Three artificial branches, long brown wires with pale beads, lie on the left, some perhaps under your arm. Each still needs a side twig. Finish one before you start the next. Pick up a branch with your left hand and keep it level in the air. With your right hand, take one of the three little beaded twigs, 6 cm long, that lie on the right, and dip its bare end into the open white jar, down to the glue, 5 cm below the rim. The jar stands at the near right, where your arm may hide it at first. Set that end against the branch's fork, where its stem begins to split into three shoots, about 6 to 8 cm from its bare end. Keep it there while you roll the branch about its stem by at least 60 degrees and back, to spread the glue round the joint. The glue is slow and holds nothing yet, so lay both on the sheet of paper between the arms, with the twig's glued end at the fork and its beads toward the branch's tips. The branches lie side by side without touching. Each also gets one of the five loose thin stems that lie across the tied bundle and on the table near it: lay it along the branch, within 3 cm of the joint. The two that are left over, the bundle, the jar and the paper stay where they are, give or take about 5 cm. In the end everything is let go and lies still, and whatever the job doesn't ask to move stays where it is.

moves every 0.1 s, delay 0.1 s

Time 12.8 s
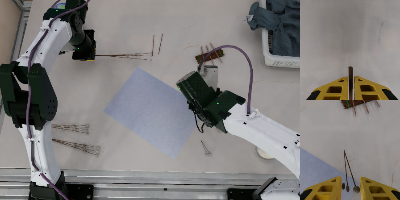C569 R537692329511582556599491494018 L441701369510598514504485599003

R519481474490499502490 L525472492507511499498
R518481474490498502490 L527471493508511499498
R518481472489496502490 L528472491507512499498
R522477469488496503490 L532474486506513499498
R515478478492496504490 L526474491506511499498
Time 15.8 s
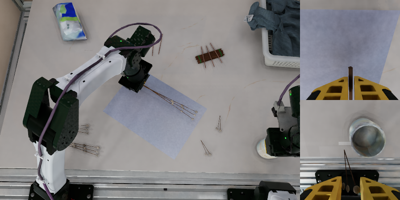C569 R579679283501600500600499499018 L485702342515599506553486584003

R498500498 L505475500505504497498
R498500498 L505475500505504497498
R498500498 L504478500504503497498
R498500498 L503484500502502498498
R498500498 L502493499
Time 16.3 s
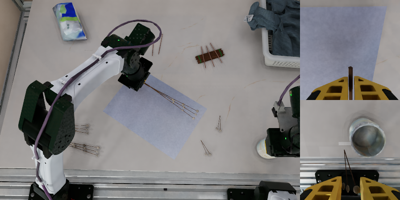C569 R579679283500600500600500499018 L486696342518598511555481581003

hold
hold
hold
hold
L499502500
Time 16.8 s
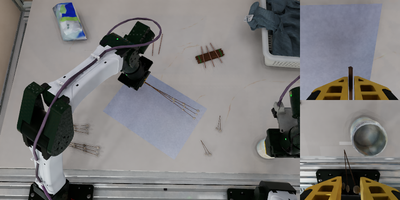C569 R579679282500600500600500499018 L486695342519598510555481581003

L499503500
L500503501
L500503501
L500503501
L499504500
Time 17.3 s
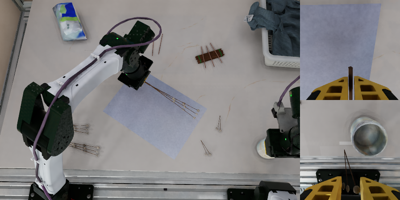C569 R579679282500600500600500499018 L486694342519598510555481581003

L499504500
R508500504496498499490 L499504500
R515500507493496499490 L499504500
R524503515490498499490 L499504500
R529504524489500498490 L499504500
R522512525494501497490 L499504500
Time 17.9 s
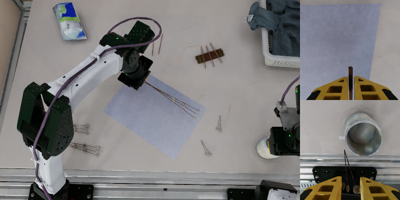C569 R582681283498600490600502499018 L486695342519598510555481581003

R514519522498501497490 L499504500
R509515517503500496490 L500503500
R507519512501500496490
R506520509499500497490
R506520508498500497490
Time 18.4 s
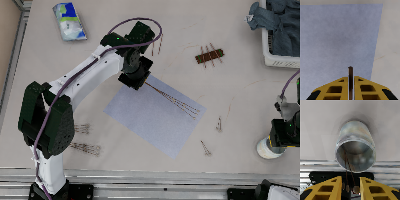C569 R585687287496599484600503497018 L486695342518598510555482581003

R506518507498501497490
R505515507499501496490
R505514506499501496490
R505513506499500496490
R504512504498500496490
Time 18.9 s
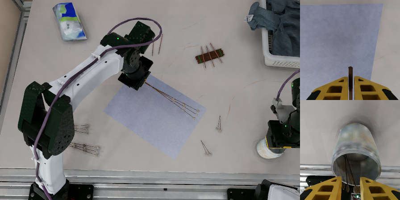C569 R585693287496598481600504497018 L486695342518598510555482581003

R504511502497500497490
R504510501497500497490
R504508501497500497490
R504506502498500496490
R505504503499500496490
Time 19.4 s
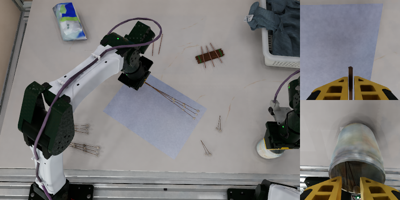C569 R585695286495597478600504498018 L486695342518598510555482581003

R505504503499500496490
R505504503499501496490
R505504503499501496490
R504503502499501497490
R503502502
R503501501
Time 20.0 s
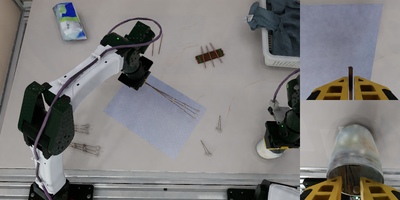C569 R585695287497597477600503498018 L486695342518598510555482581003

R502501501
R502501501
R503501502
R503501501
R503501501
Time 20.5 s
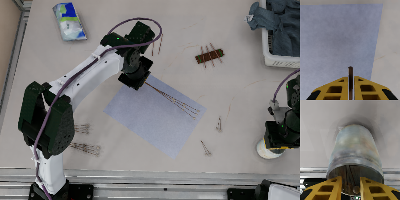C569 R585695287497597477600502498018 L486695342518598510555482581003

R503501501
R503501501
R503501501
R502494498501499499490
R501487495502499500490
R501476492506499501490
R500466490509498501490
R498452493516501502490
R499442497520504502490
R487449507522505502490
R474460514521504503490
